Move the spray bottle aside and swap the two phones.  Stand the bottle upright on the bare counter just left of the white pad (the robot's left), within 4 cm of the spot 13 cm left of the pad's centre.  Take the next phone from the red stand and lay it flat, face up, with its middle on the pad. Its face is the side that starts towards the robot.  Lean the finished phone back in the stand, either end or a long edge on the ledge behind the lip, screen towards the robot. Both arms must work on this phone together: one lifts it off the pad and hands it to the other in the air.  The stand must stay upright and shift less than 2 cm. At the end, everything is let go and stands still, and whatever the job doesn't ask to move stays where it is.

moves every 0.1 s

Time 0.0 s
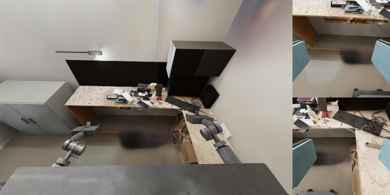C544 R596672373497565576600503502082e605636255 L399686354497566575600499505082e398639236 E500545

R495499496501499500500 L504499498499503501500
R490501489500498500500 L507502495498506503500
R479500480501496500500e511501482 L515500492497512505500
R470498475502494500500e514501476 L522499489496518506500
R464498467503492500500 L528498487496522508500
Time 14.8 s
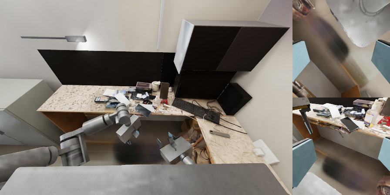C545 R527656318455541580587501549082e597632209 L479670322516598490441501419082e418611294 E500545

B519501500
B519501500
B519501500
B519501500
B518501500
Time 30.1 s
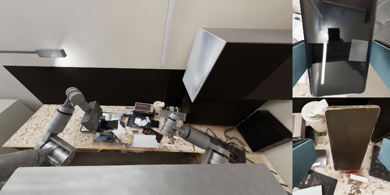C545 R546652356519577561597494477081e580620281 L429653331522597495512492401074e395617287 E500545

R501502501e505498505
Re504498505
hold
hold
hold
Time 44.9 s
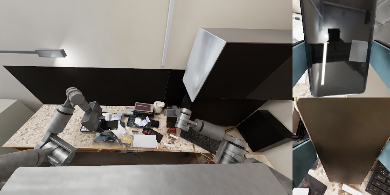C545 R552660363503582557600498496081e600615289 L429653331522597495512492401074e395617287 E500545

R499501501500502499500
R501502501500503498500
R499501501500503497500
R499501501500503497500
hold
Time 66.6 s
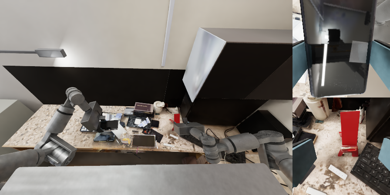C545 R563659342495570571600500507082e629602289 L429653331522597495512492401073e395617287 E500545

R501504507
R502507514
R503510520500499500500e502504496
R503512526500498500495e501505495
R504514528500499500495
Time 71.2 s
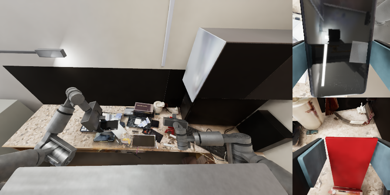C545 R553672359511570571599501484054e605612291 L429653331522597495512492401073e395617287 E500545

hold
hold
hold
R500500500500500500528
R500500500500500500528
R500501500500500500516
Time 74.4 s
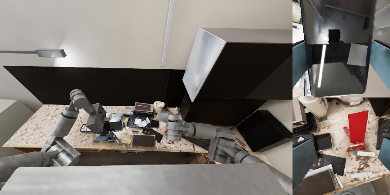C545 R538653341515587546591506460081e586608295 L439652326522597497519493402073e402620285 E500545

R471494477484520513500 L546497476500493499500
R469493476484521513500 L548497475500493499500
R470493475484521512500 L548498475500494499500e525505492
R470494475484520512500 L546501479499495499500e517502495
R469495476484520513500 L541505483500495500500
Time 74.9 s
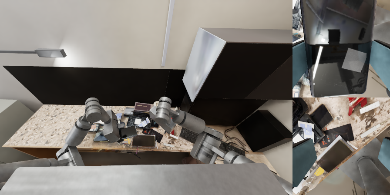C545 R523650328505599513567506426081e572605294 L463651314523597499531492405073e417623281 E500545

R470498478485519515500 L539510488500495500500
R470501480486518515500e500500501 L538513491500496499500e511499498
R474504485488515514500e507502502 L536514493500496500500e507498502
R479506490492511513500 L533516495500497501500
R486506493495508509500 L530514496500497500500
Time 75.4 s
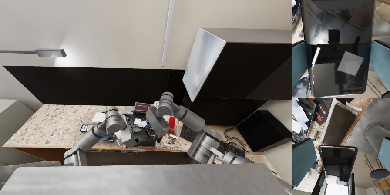C545 R509650319480598494543503410081e570606293 L483658311524597501538492408073e425623279 E500545

R491505495496505506500 L527511496500497500500
R495502498498502503500e511497506 L518508497e505496504
Re512493510 L512505498e499496506
R502500503 L504503500
hold
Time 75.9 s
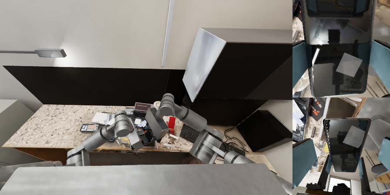C545 R507651318476597491541502409081e573606294 L490662310523597501540491409073e428622279 E500545

hold
hold
R500504500
R500507500
R500511500
R500514500e508501502
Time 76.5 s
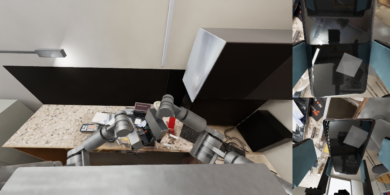C545 R506654318476597491541502409081e574606293 L490662310523597501540491409073e428622279 E500545

R500512500e509499504
R502509501
R501504500
hold
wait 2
R499504500
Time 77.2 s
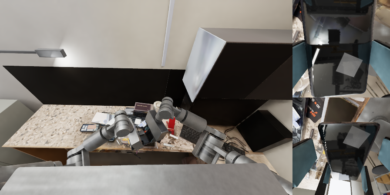C545 R507657318476597491540502409081e576606294 L490662310523597501540491409073e428622279 E500545

R499506499
R499510499
R498513499
R498511499e505499503
R499508499e507497505
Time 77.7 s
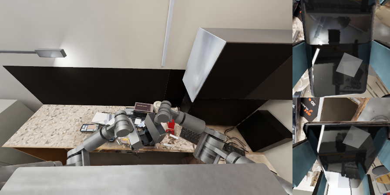C545 R505662317476597491541501409081e576607293 L490662310523597501540491409073e428622279 E500545

R502504501500501500493
R500501500500501500493
R500501500500500500485
R500501500500500500485
R500500500500500500485
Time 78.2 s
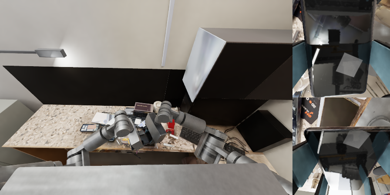C545 R506663318476597491540501408073e577607294 L490662310523597501540491409073e428622279 E500545

R500500500500500500493
R500501500500500500493
R500501500500500500493
hold
hold
hold
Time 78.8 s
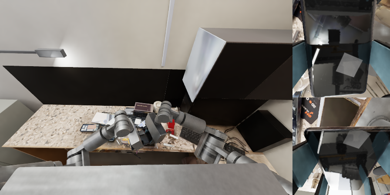C545 R506663318476597491540501408073e577607294 L490662310523597501540491409073e428622279 E500545

L501501500500499500514
L500500500500499500509
L500500500500500500505
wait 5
L499498500
L499496500
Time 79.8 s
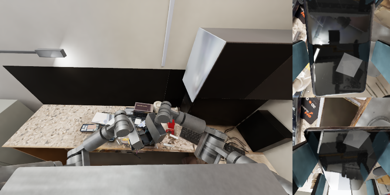C545 R506663318476597491540501408073e577606294 L490661310524597502541492409082e428621279 E500545

R504500502501498499490 L498491500
R507499504501497498490 L496487500
R514498509502495496490 L492483503e493493512
R520497513504492494490e507487511 L488480505e490491516
R526496517505490492490e508486512 L481478510
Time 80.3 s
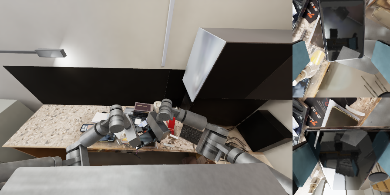C545 R513662322484598493549502413073e579603297 L486652311524597501540491409082e425618284 E500545

R530495519506489491490 L478477512
R530493520508489490490 L478480512
R529491522509488490490 L480483510
R528489523510487490490 L486488507e484491514
R528488523512487490490 L491492505e485491513
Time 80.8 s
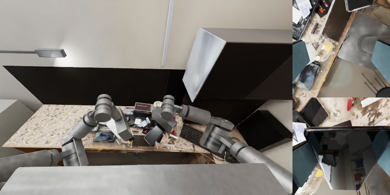C545 R526658332500600506566504425073e583597301 L477644315524597501541491409082e420615289 E500545

R527487523513486490490e510501501 L494497504
R527486524513486490490e510504499
R526487523513486490490
R527487523513486490490
R527487523513487490490 Le494496505
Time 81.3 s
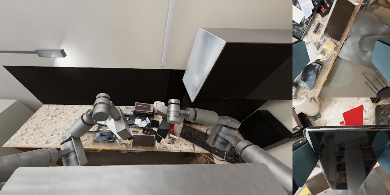C545 R542651346514592535586506450073e591597302 L476643316524597501541491409082e418614291 E500545

R527487523513487490490e518509495 Le493496506
R523491523512487491490e517514492
R519497521511488492490
R513502522509488493490
R509507522507489494490
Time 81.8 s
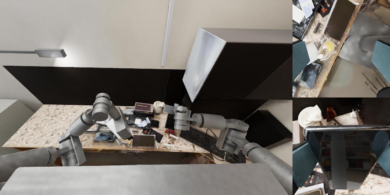C545 R551648358516580558596501473073e600600301 L475643316524597502541491409082e416613292 E500545

R506511519504492496490e506511493
R504513517501494497490e501513492
R502513511498497499490
R503511508497499500490
R502506506 Le496497503
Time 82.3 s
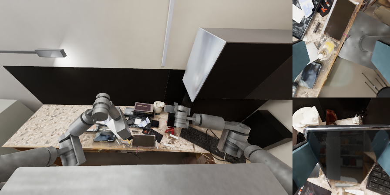C545 R554654365514580559598498479073e602602299 L475643316524597501541491409082e416613292 E500545

R501504504498500500490 Le496497504
R500503502e496506497
Re497507496
hold
hold
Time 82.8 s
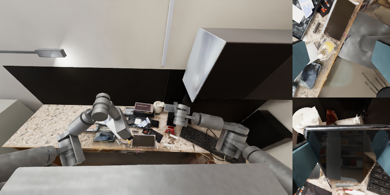C545 R554654367514580558598498480073e601603298 L475643316524597502541491409082e415612293 E500545

hold
hold
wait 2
R500502501
R500504501
R501505501
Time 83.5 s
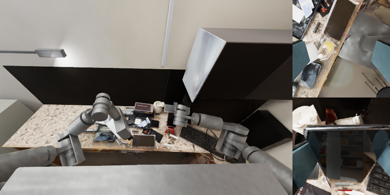C545 R554655367514581558598497480073e601603298 L475643316524597502541491409082e415612293 E500545

R500507500e497509494
R499508500e496511493
R498508497
R499506497
R500505497
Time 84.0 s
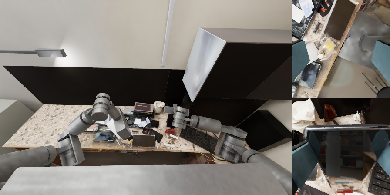C545 R554658366514581557598497480073e599607296 L475643316524597502541491409082e415612293 E500545

R500504498
R500503499
R500502499
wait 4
R500501499
R500502499
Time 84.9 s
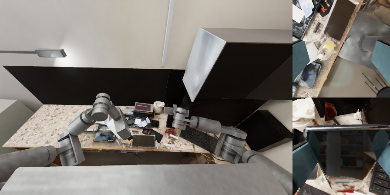C545 R554659365514581558598498480073e599607295 L475643316524597502541491409082e415612293 E500545

R500502500500500500514
R500501500500500500510
R500501500500500500505
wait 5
R500500499
R500499498
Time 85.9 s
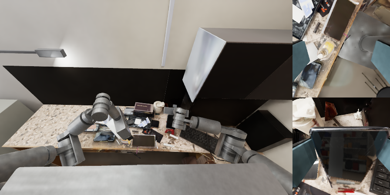C545 R553659365514581558598498480081e599608295 L475643316524597502541491409082e415612293 E500545

R499496497
R498494496
R498493495
R498492494
R498489491
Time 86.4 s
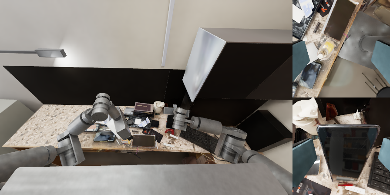C545 R553656362514580558598497480081e599607295 L475643316524597502541491409082e415612293 E500545

R497486488e498505497
R496482482e496506496
R494478478
R494478478
R494479479
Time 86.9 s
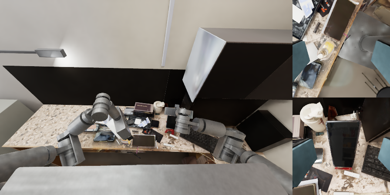C545 R552645353515580558598497480081e598608295 L475643316524597502541491409082e415612293 E500545

R495485485
R497490491
R499496495
hold
hold
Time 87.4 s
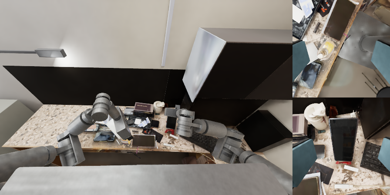C545 R551642349514580558598497480081e596608295 L475643316524597502541491409082e415612293 E500545

hold
hold
hold
hold
hold
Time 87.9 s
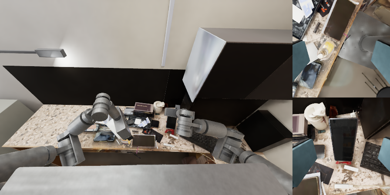C545 R551642349514580558598497480081e596608295 L475643316524597502541491409082e415612293 E500545

hold
hold
hold
hold
hold
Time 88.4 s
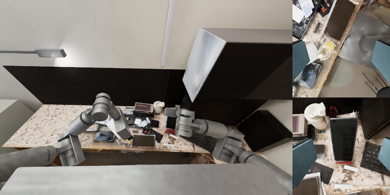C545 R551642349514580558598497480081e596608295 L475643316524597502541491409082e415612293 E500545

done
